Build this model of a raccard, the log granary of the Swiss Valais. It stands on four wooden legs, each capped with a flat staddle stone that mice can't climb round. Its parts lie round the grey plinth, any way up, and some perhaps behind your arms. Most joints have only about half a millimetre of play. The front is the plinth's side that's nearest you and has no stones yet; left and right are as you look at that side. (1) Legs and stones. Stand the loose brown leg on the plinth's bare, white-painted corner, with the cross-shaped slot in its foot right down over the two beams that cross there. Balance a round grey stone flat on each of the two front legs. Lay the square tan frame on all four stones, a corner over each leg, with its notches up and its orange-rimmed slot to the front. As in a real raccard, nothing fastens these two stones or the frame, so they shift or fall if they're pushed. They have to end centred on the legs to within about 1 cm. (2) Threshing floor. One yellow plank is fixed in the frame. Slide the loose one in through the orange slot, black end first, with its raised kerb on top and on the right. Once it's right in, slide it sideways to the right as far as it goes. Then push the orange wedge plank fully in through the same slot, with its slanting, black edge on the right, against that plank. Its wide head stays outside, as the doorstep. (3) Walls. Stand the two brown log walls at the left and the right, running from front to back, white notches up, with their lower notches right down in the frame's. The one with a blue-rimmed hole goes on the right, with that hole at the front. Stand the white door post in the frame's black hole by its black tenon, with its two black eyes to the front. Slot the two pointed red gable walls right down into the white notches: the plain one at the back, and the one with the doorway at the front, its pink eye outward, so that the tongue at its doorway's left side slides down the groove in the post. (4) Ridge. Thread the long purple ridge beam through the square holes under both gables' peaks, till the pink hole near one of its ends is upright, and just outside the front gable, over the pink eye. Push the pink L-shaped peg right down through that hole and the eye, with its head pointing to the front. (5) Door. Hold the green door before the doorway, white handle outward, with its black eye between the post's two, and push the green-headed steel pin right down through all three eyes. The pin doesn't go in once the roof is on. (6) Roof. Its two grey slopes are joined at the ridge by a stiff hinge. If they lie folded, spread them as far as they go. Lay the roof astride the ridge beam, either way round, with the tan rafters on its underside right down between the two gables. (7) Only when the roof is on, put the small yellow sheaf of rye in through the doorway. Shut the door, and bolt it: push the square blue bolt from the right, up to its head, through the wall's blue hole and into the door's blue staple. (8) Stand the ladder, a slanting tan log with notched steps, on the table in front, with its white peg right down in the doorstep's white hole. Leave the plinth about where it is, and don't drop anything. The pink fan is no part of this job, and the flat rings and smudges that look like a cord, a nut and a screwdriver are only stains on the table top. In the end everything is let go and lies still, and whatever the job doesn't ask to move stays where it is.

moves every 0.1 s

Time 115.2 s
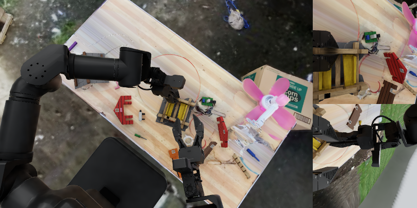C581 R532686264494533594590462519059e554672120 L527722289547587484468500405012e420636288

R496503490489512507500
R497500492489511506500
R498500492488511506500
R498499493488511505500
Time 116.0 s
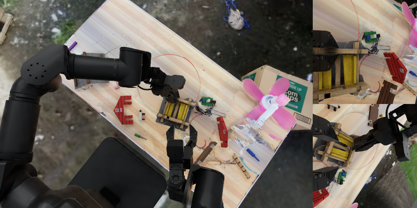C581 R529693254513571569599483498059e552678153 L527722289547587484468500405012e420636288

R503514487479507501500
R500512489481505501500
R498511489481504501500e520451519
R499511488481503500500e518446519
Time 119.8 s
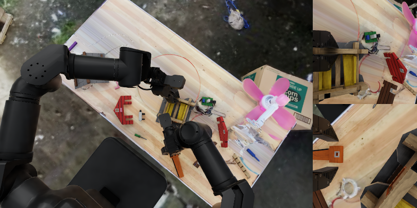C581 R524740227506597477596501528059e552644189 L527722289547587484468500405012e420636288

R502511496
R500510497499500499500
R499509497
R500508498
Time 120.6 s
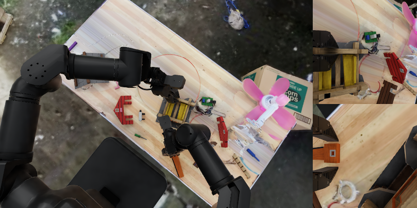C581 R524746225507597476596500528059e551644189 L527722289547587484468500405012e420636288

R499502499
hold
R499501500500500501460
R499501499500500501460
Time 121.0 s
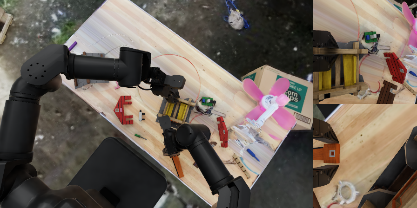C581 R524746225507597476596500528048e551645189 L527722289547587484468500405012e420636288

R500501499500500500460e500496501
R500501500500500500460e499496502
R500500500500500500460
R500500500500500500460
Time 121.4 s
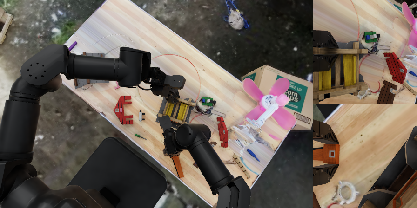C581 R524746225507597476596500528046e551643189 L527722289547587484468500405012e420636288

R500501500
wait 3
R499488500500499500490
R499476501500498500490
R498470505502490499490
R497470507503483499490
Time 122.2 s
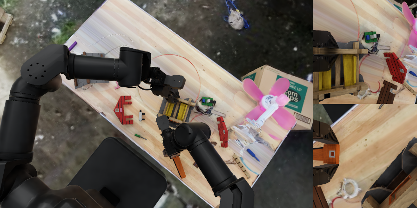C581 R524738226509597478593499537046e552638190 L527722289547587484468500405012e420636288

R491473511505481500490e498477504
R488476514507482500490e498476503
R486476516508482499490
R483478517509483500490
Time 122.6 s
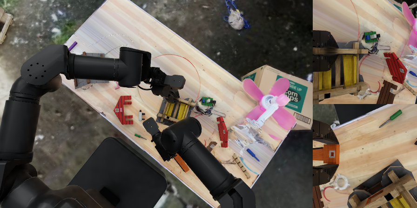C581 R520729230514598488582495557046e551631191 L527722289547587484468500405012e420636288

R480479518510483501490
R479480518510483501490e499482500
R477481518510484501490e497477501
R480478520511484499490
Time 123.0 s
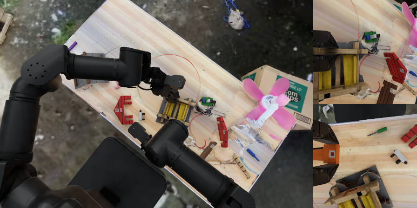C581 R511721239514599508564485575046e551626191 L527722289547587484468500405012e420636288

R479479519511485499490
R477480520512485499490
R477481520512485498490e495479501
R477481519512485498490e494474501
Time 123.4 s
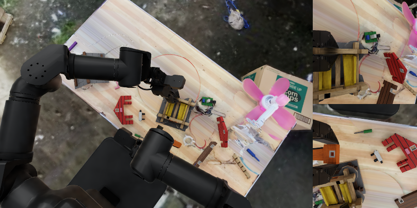C581 R501713248511595528547470583046e549621192 L527722289547587484468500405012e420636288

R483480519512485495490
R483481518512485495490
R483482517511485494490
R484482516511486493490e489478504
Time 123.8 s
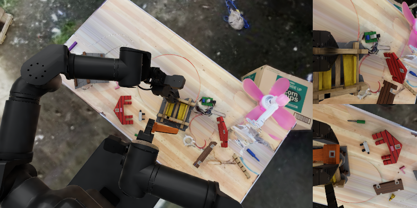C581 R495705256511588546526453584046e547615193 L527722289547587484468500405012e420636288

R487483514510486492490e486473504
R493483513509486490490
R496484509507486488490
R498485506505487488490
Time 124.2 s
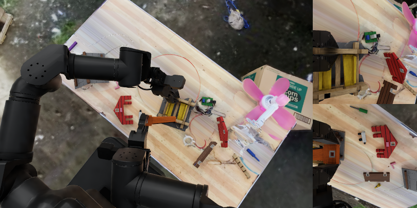C581 R491699261512580559501441581046e542606194 L527722289547587484468500405012e420636288

R501487502503486487490
R503487499502486487490
R505489493499486487490
R507490490497486487490
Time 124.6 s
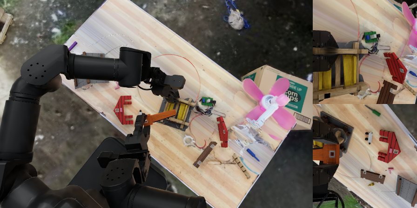C581 R492694260513578562474443578046e538595191 L527722289547587484468500405012e420636288

R509495485495487487490
R511499482494487488490
R512505479492487489490e497479481
R515510476490489489490e500484483
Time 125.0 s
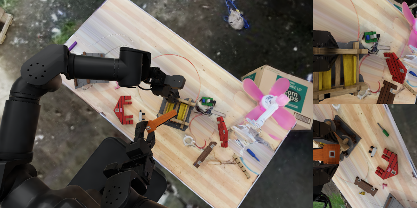C581 R495695253515582556450457576046e534584184 L527722289547587484468500405012e420636288

R515516473489489491490
R516518473489489492490
R514511483493495495490
R513511484493495496490e508500491
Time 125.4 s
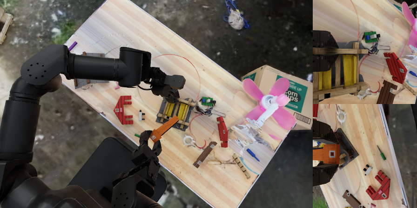C581 R500701244516587547437473573046e533580179 L527722289547587484468500405012e420636288

R513517478490490495490e510501490
R512515481492494497490
R513514482492494497490
R513518478489490497490
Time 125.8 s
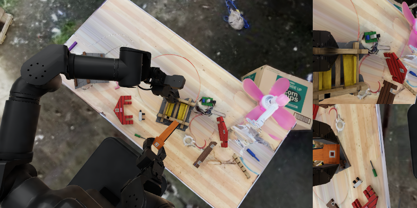C581 R504708235515592537426486566046e536580177 L527722289547587484468500405012e420636288

R513514483492494497490e511506495
R513515485493492497490e515510496
R509523478490488499490
R509517484493493499490
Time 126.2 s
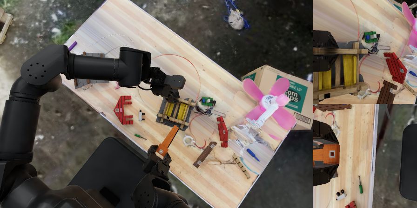C581 R509715228514595528417496556046e539582176 L527722289547587484468500405012e420636288

R506517489495491500490e510511502
R503520488495487500490e514515503
R504517489495492500490
R502515496497491500490
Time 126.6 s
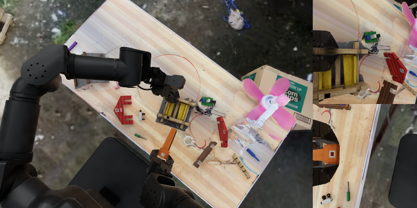C581 R510721225511596524410500543046e542586177 L527722289547587484468500405012e420636288

R501515502499488500490e508514506
R501515501498489500490e512516503
R501509504499495501490
R502504506
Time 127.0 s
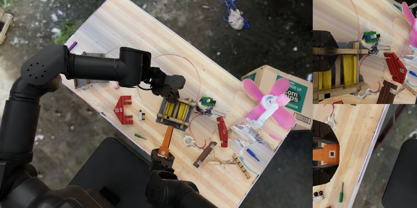C581 R511725227508597524405500531046e544590179 L527722289547587484468500405012e420636288

R501502506
R501502506499499500490e509510498
R501501507e511511497
R500501508500499502490
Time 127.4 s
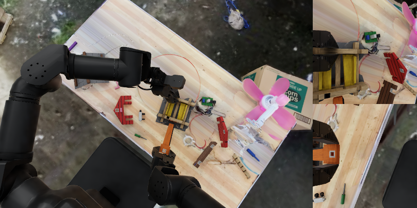C581 R512726229508597523405501530046e547593179 L527722289547587484468500405012e420636288

R499500505
R499500502
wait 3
R499500501
R499500502501501500490
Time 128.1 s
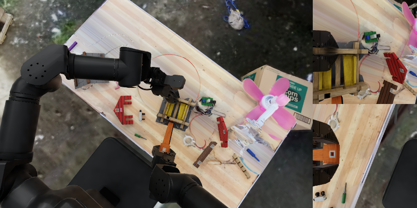C581 R512726230508597524405500530046e547593179 L527722289547587484468500405012e420636288

hold
R499500500
R500500503e506506497
R501500505e507508498
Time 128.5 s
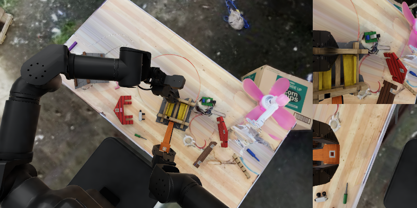C581 R512726231508597524405500530046e548594179 L527722289547587484468500405012e420636288

R500500505
R501500504
R501500504
R501500504
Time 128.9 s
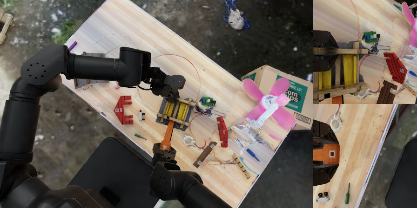C581 R513726233508597524405500531046e549595179 L527722289547587484468500405012e420636288

R501500504
R501500506e504506499
R501499506e505506499
R500499506
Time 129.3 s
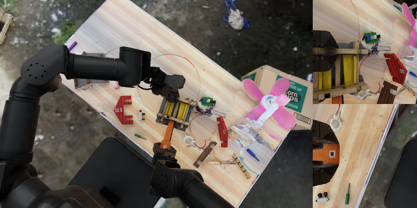C581 R513726233508597523405500530046e549597179 L527722290547587485468501405012e420636288

R501499505 L501500498
R501499504 L501500498
R501498504 L501500498
R501499504 L501500498
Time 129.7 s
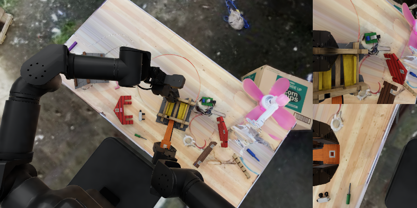C581 R513726234508597524405500530046e550597179 L527722290547587485468500405012e420636288

R500499502 L501500498
R500499502
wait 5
R499499501499500500490
R499498500498500500490
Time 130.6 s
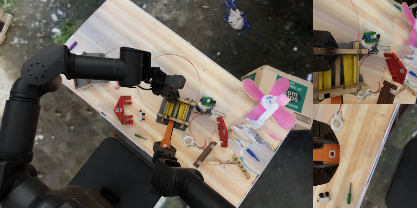C581 R513726234508597523405500531046e549597179 L527722289547587484468500405012e420636288

R500499502
R501500505
R502500506
R502500506e504506500
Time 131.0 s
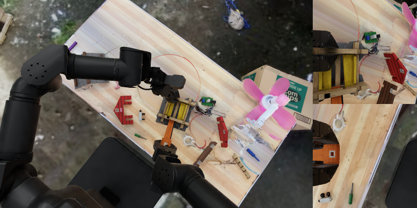C581 R513726236508597522405501530046e549597180 L527722289547587484468500405012e420636288

R501500505e504506499
R501501506
R502501506
R501500504
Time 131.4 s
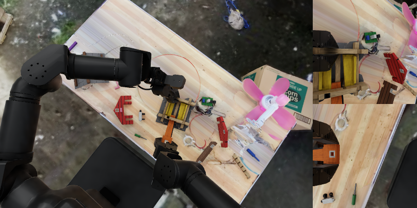C581 R514726239508597523405501531046e549598181 L527722289547587484468500405012e420636288

R501500504
R501501505
R501501505e503506500
R501501505e504507500
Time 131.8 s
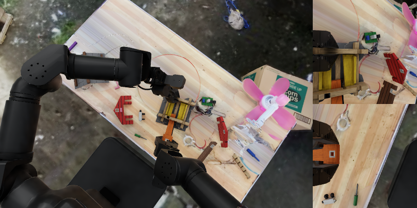C581 R515726241508597522405501531046e550599181 L527722289547587484468500405012e420636288

R501500506
R501500504
R501500505
R502500507
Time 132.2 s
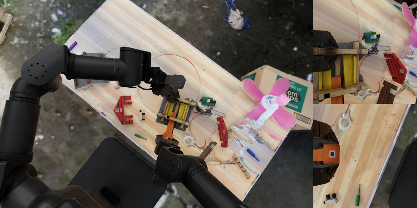C581 R515726242508597522405501530046e550600182 L527722289547587484468500405012e420636288

R501500507
R501500507
R502500507e503507501
R501500506e504507500
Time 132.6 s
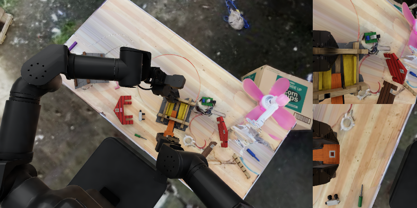C581 R516726245508597522405501530046e550602183 L527722289547587485468500405012e420636288

R501500508
R501500507
R501500506
R501500506
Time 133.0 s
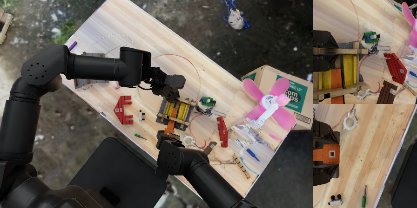C581 R517726247508597522405501531046e550603183 L527722289547587484468500405012e420636288

R501500506
R501500505e503507500
R501500506e504508500
R501500507
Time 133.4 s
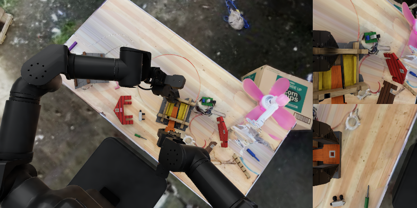C581 R518726249508597522405501531046e551605184 L527722289547587484468500405012e420636288

R501500506
R501500506
R501500507
R500500505
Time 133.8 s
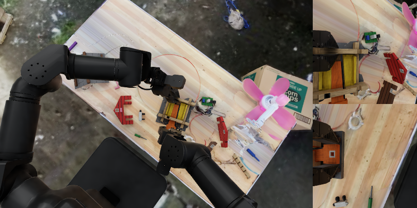C581 R519726252508597522405501531046e550605185 L527722289547587484468500405012e420636288

R500500505
R501500506e503507501
R501500505e504508500
R500500506
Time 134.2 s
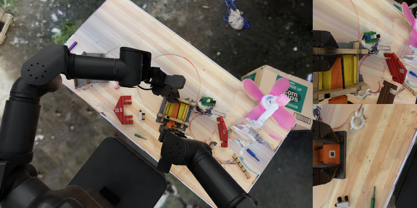C581 R519726254508597522405501531046e551607185 L527722289547587484468500405012e420636288

R501500506
R501500506
R501500506
R501500506
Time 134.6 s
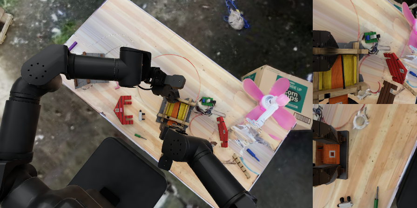C581 R520726256508597522405501531046e550608186 L527722289547587484468500405012e420636288

R500500504e503507500
R500500504e504508499 L499500499
R500500504 L499500498
R500500504 L499500498
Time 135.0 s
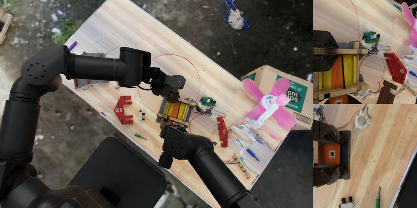C581 R520726257508597522405501531046e551610186 L527722289547587485468500405012e420636288

R500500504
R500500504
R500500500 L500500500
hold
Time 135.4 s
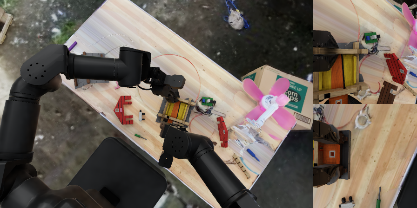C581 R520726258508597522405501530046e551610187 L527722289547587485468500405012e420636288

hold
hold
hold
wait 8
R500500501499500500517
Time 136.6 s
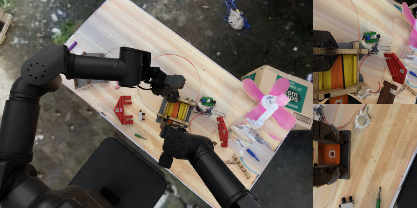C581 R520726258508597522405501530046e551610187 L527722289547587484468500405012e420636288

R500500501499500500517
R500500500500500500515
R499501498500500500507
R499501498
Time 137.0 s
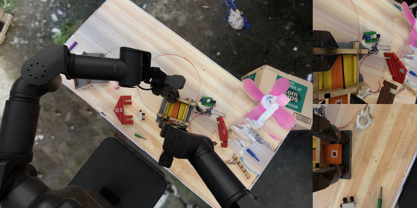C581 R521726258508597523405501531061e550610187 L527722289547587484468500405012e420636288

R499501498
R499501497
R500501498
R500501498
R500501498
R499501498
R499501498
R500501498
R500501498
R499501498
R499501498
R500501498
R500501498
R499501498
R499501498
R500501498
R500501498
R499501498
R499501498
R500501498
R500501498
R499501498
R499501498
R500501498
R500501498
R499501498
R499501498
R500502498
R500501498
R499501498
R499498497
R499495496
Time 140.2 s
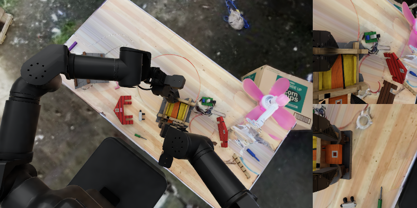C581 R521725258508597523405501531061e551609186 L527722289547587484468500405012e420636288

R498490495
R497486494
R497480493
R497476492
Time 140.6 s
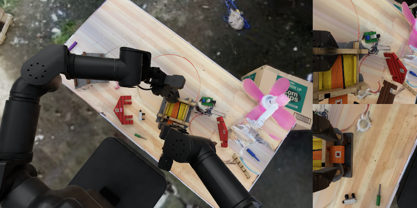C581 R520718256508597522405501531061e551606183 L527722289547587484468500405012e420636288

R501477491499505500500e507493485
R505480488499510500500e510496482
R507490487498514502529
R509497486497517503529
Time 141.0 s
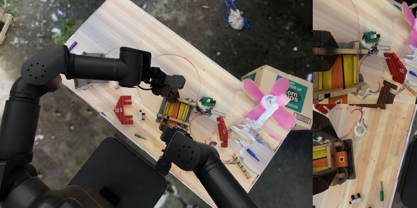C581 R523711253511598519411501546075e554604178 L527722289547587484468500405012e420636288

R506499486494517505522
R503499486492516506509
R502499490491516506500
R500499490490515506500
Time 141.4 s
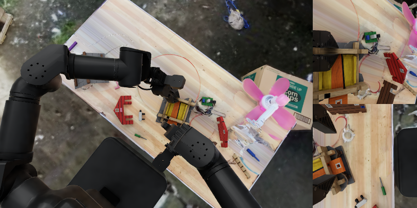C581 R524710248506600506425500566091e555604176 L527722289547587484468500405012e420636288

R497499491490514506500
R496498491490514506500e502510504
R495498491489514506500e502512505
R494498491488514507500
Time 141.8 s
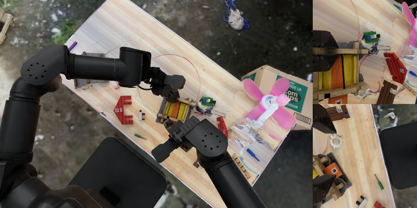C581 R523709244497599490440506580091e556607178 L527722289547587484468500405012e420636288

R494498492488513507500
R495498492488513506500
R496499491487513505500
R496499491487513504500
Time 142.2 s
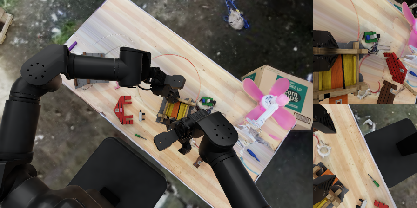C581 R522707240486596474456518588091e555610181 L527722289547587484468500405012e420636288

R497499492488514503500
R498499491488514502500
R501500490487514500500
R503501490488514498500
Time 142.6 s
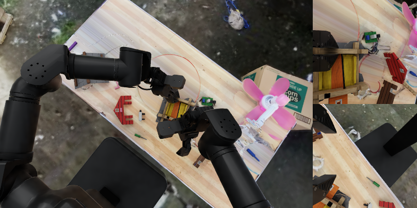C581 R522706237479590462476533591091e553610183 L527722289547587484468500405012e420636288

R508503491491514494500
R512504490493514491500
R516504491497512488500
R519505492500511486500
